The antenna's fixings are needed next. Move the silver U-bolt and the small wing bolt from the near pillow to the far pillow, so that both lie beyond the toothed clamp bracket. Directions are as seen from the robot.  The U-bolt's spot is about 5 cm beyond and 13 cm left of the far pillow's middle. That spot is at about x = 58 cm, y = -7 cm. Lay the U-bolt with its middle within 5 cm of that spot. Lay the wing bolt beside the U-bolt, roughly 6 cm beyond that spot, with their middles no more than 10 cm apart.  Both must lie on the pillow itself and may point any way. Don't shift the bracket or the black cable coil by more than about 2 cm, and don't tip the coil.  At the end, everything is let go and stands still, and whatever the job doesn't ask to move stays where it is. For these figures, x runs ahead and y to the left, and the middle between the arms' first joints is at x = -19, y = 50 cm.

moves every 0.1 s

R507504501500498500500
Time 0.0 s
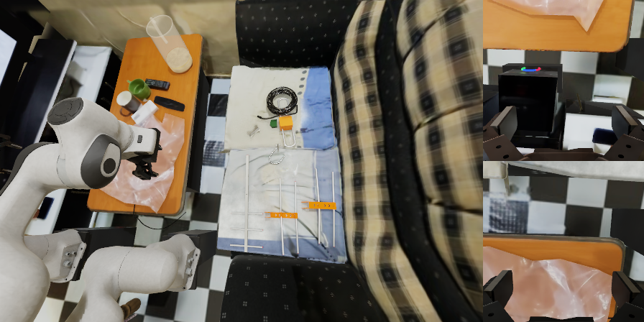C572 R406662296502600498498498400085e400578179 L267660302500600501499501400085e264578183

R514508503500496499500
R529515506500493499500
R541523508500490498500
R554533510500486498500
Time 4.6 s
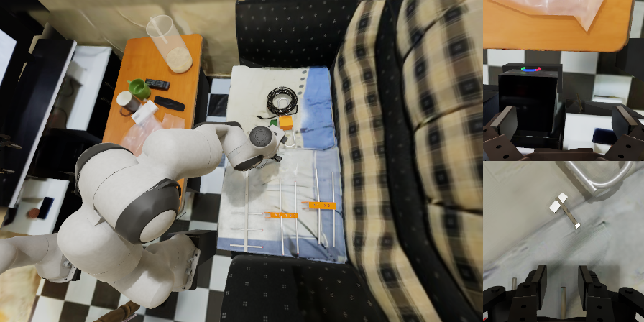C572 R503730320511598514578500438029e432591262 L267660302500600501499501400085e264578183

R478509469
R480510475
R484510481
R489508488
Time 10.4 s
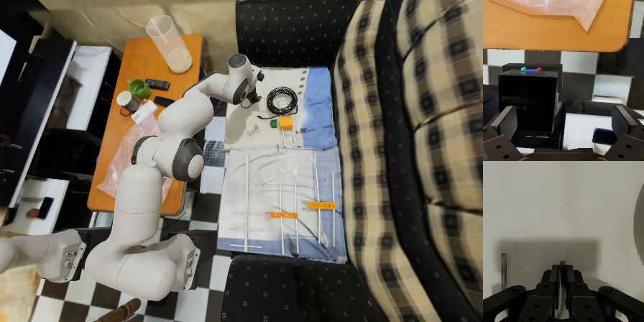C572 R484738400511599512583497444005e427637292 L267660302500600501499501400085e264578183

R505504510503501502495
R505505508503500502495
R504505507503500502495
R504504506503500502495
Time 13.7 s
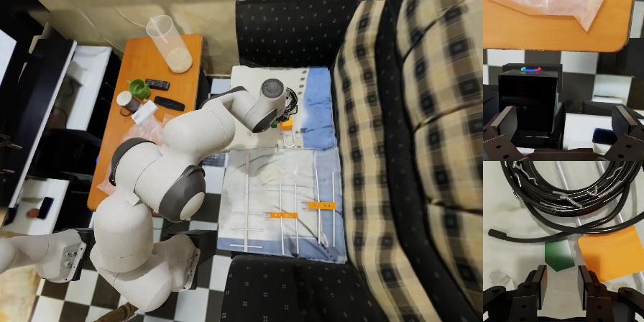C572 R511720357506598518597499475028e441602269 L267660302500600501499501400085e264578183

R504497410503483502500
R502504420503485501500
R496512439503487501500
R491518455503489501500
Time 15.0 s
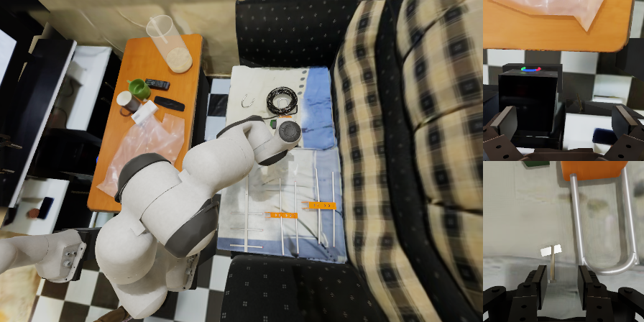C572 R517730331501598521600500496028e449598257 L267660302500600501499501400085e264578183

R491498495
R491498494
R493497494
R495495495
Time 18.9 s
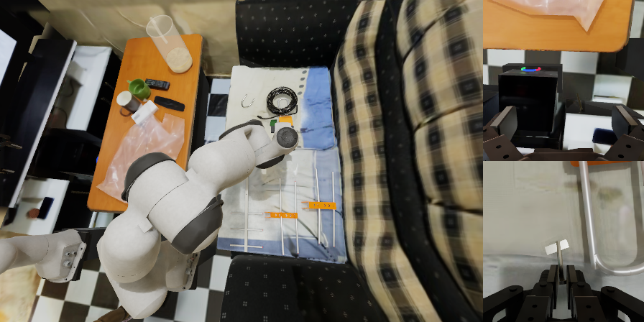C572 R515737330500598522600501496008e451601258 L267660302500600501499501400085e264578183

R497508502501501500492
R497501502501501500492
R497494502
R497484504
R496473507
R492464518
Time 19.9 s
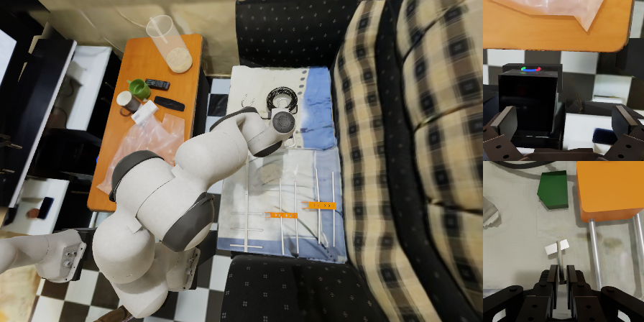C572 R512726341500597525600501495008e447598259 L267660302500600501499501400085e264578183

R488484520497500499492
R495490509496500499492
R499493502496500499492
R503495497496500498492
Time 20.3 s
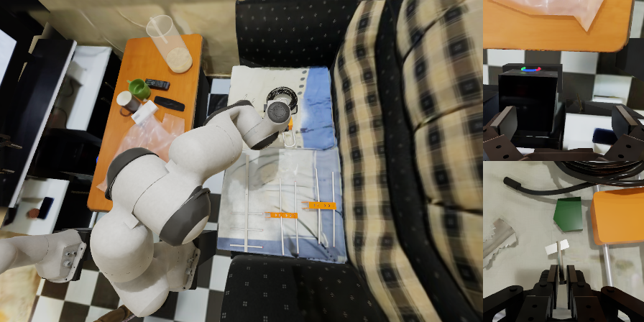C572 R508723348499597525600502495008e445597261 L267660302500600501499501400085e264578183

R504496496497500498492
R503497495497500498492
R502497496497500499492
R502497496497500499492
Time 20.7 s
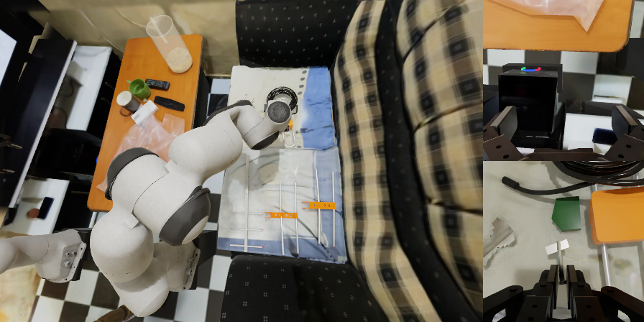C572 R508723348500597525600502495008e444597261 L267660302500600501499501400085e264578183

R502497496497500499492
R502496497
R500496498
R499497499
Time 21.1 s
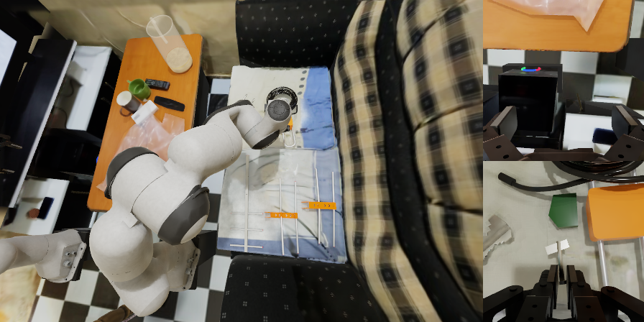C572 R509723347501597523600501495008e444597261 L267660302500600501499501400085e264578183

R499497499
R499498498
R499498498
R499498498
R499498499
R499498499
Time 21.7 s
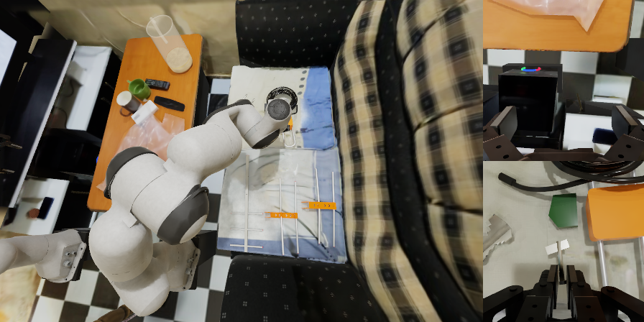C572 R509722347501597522600501495008e444597261 L267660302500600501499501400085e264578183

R499499499
hold
R499500498
R499501498
R499501498
R499501498
R499501498
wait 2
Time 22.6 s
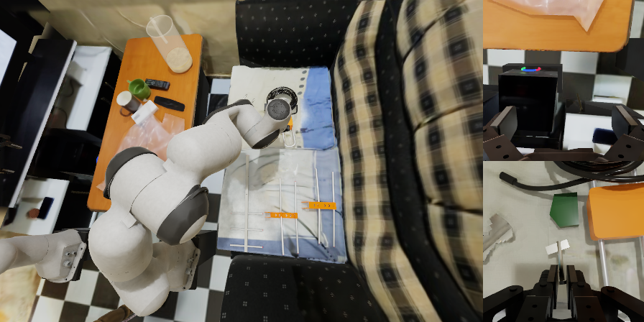C572 R509722347500598522600501495008e444597261 L267660302500600501499501400085e264578183

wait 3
R497497509501500499492
R494496518502501499492
R487493535504501499492
R482491550505502499492
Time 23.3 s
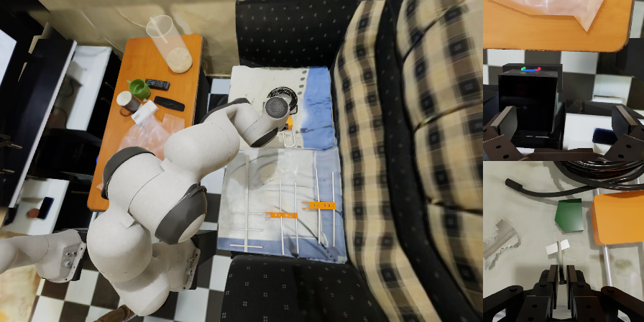C572 R507721348500597523600501494008e443597261 L267660302500600501499501400085e264578183

R478490568507503499492
R477491580508504499492
R478497587509504498492
R480504590509505498492
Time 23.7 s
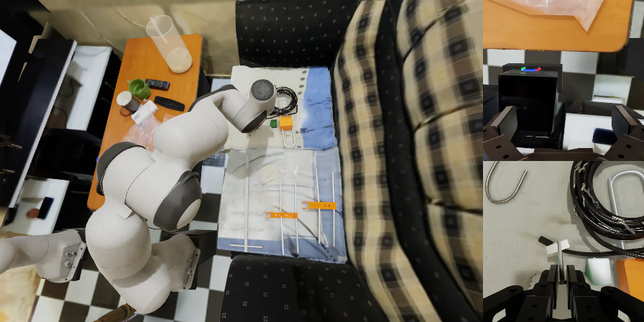C572 R497715369502596529600501491008e439599267 L267660302500600501499501400085e264578183

R481511591509505498492
R482516592509505498492
R484523591509505498492
R485528591510505498492
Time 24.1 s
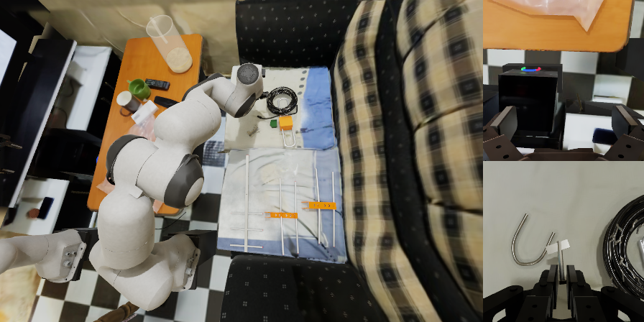C572 R489715389503593535599501488008e436606275 L267660302500600501499501400085e264578183

R489537583509504498492
R492544575508504497492
R497548561506503497492
R501549550504502497492
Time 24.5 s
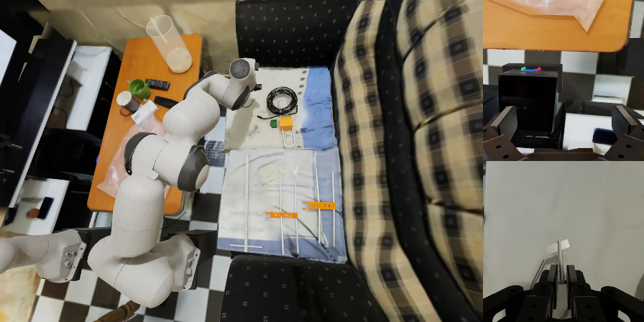C572 R482725408504591541599502485008e435623285 L267660302500600501499501400085e264578183

R504544539504502497492
R505539531503501498492
R505531525503501498492
R504524520
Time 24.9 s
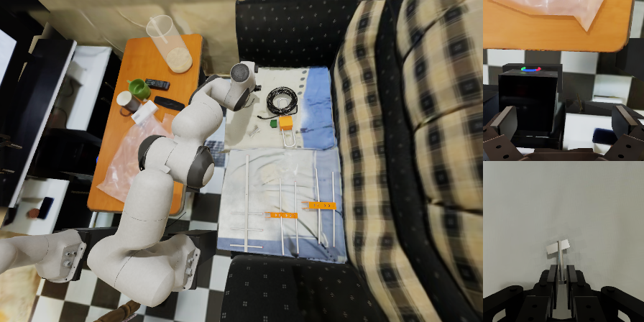C572 R482735414506591542599501484008e435636289 L267660302500600501499501400085e264578183

R503519517
R502515514
R501512512
R501510510
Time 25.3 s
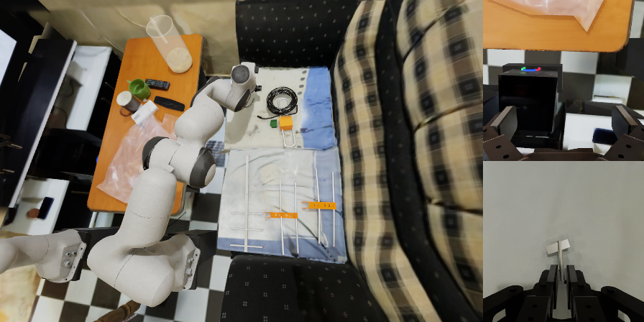C572 R482737416506590543599501484008e435640290 L267660302500600501499501400085e264578183

R501509509
R501509508
R501507508
R500504508
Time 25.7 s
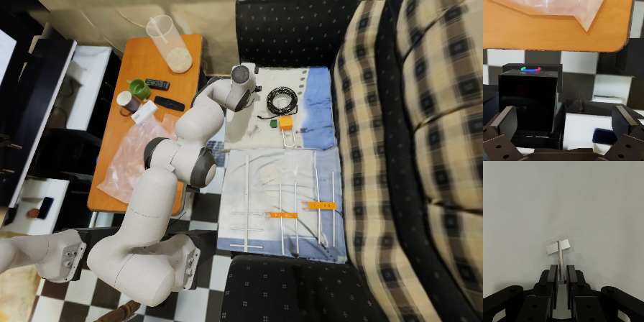C572 R482739416506590542599501484008e434642290 L267660302500600501499501400085e264578183

R500502508
R500502507
R500502507
R500502507
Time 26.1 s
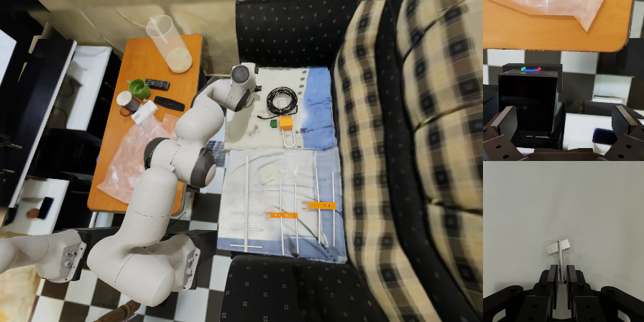C572 R482739416506590542599501484008e434642290 L267660302500600501499501400085e264578183

R500502507501500499514
R500501506501500499510
R500500506501500499509
R503500505
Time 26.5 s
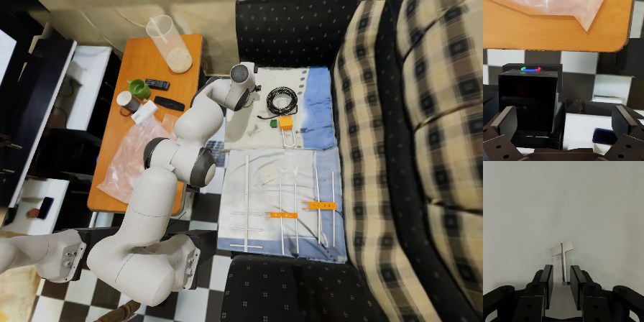C572 R482738417506590542599500484018e434643290 L267660302500600501499501400085e264578183

R503495503
R503490501
R503479497501501500512
R502469493501501500512
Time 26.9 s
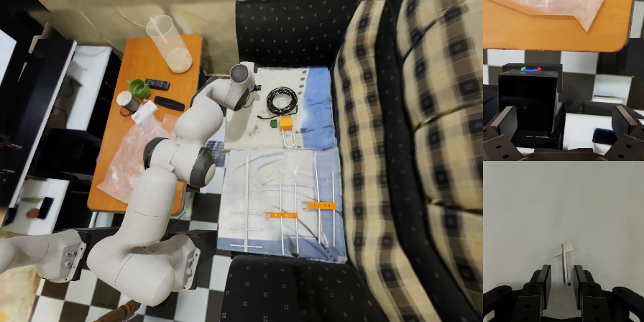C572 R482737417507590543599500484026e434641290 L267660302500600501499501400085e264578183

R500459483501500500532
R498453473500500500524
R495454465500500500539
R492457459500500500530
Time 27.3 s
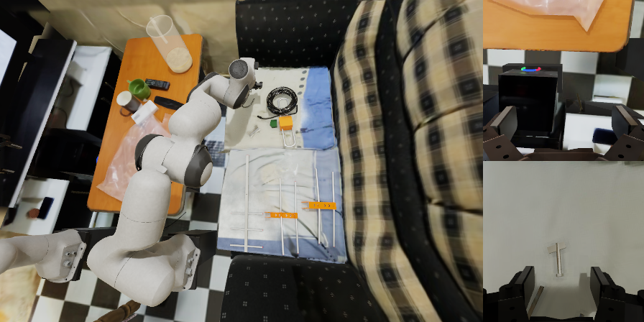C572 R483728413508590543599500483054e434631288 L267660302500600501499501400085e264578183

R490466459500499500521
R488473461501499501512
R488480469
R489484476
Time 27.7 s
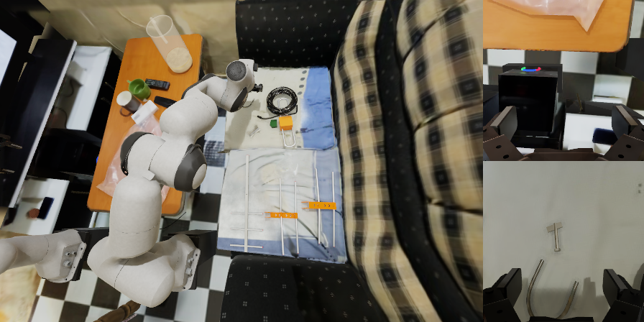C572 R482722405508591542598500481071e434619284 L267660302500600501499501400085e264578183

R491486483502498500500
R492487489502497500500
R493488493502497500500
R494488495503498500500
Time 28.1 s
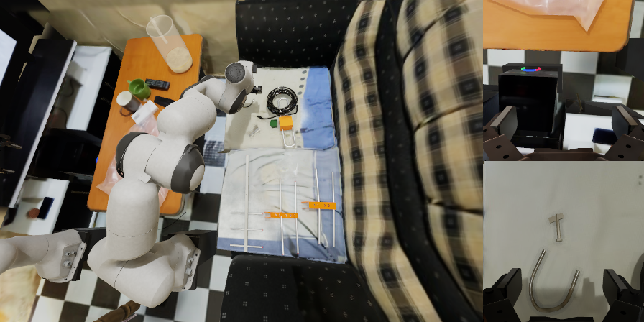C572 R481722403508591541598500482071e433616283 L267660302500600501499501400085e264578183

R495489496503498500500
R495489497503498500500
R496490496
R497493496
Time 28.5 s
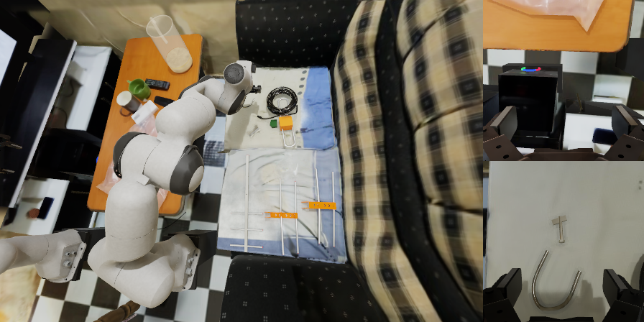C572 R480720403508590543599500483071e433614282 L267660302500600501499501400085e264578183

R498496497
hold
R500502500
R500503502
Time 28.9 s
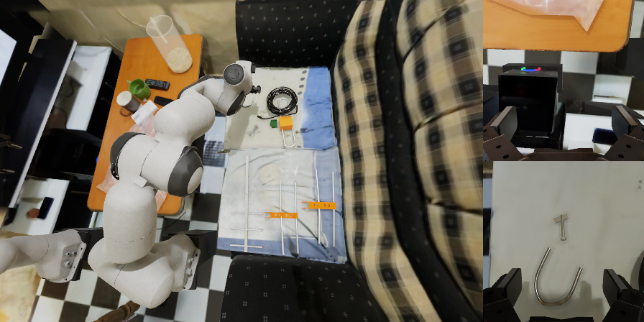C572 R479719401507590543599500484071e433612281 L267660302500600501499501400085e264578183

R501502502
R501501503
R501501503
R501501503
R501501503
R501501503
R501501503
R501501503
R501501503
R501501503
R501501503
R501501503
R501501503
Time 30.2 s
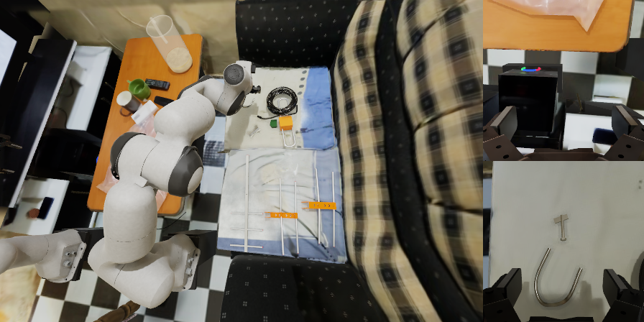C572 R480719401507590543599500484071e433613281 L267660302500600501499501400085e264578183

R501501502
hold
hold
hold
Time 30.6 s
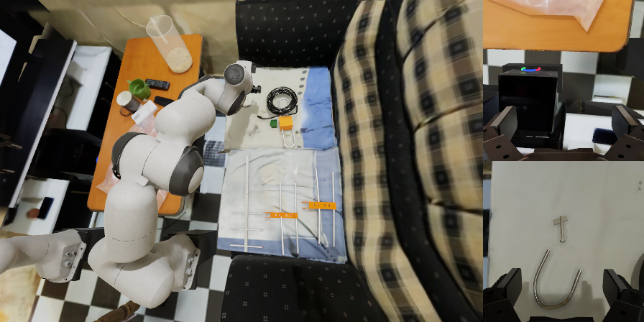C572 R480719402507590544599500484071e434613281 L267660302500600501499501400085e264578183

hold
hold
hold
hold
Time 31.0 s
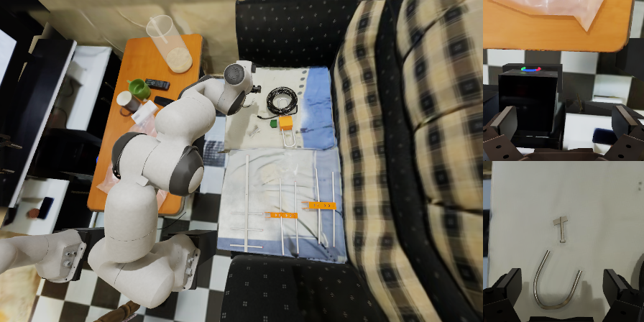C572 R480719402507590544599500484071e434613281 L267660302500600501499501400085e264578183

hold
hold
hold
hold
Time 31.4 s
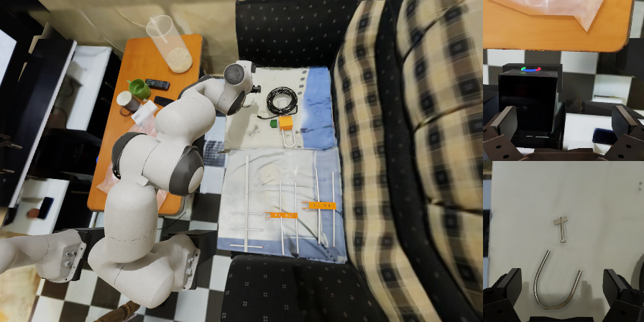C572 R480719402507590544599500484071e434613281 L267660302500600501499501400085e264578183

hold
hold
hold
hold
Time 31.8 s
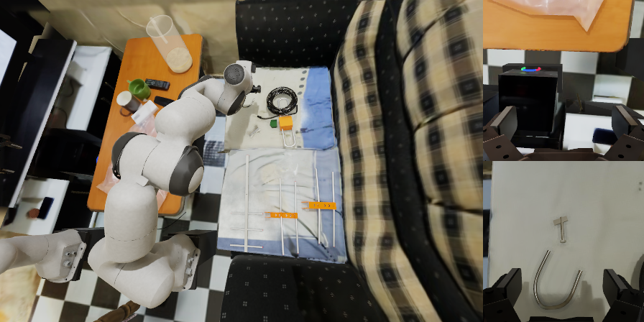C572 R480719402507590544599500484071e434613281 L267660302500600501499501400085e264578183

done
